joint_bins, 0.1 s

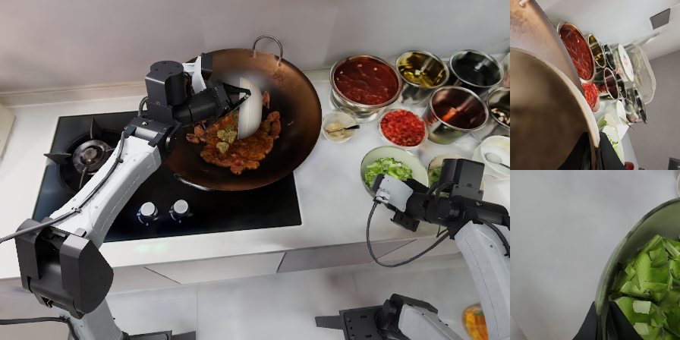R joints -21 66 46 -46 -25 -78, 267 -337 121, 50 26 -83, 80 -51 33, 6. L joints -24 115 100 -4 38 -52, 490 -19 283, 44 -86 -25, -29 -40 87, 7. Camera 45 3 783, 45 -5 -89, -11 -99 0

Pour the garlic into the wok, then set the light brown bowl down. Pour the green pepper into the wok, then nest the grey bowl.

128 128 128 128 128 128 0 129 130 125 141 130 115 0
